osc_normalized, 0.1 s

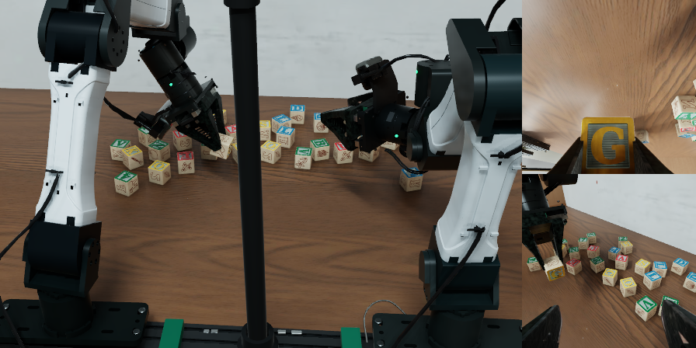R 334 -110 195, 65 74 -17, 75 -66 2, 67. L 370 95 113, -13 -53 -84, 98 -18 -4, 30. Camera -615 -44 695, 83 5 -55, 7 -100 0

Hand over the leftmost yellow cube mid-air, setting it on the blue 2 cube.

[0.019, 0.047, -0.001, 0.011, 0.005, 0.083, -0.42, -0.008, -0.034, 0.015, -0.109, 0.026, 0.011, 0.60]
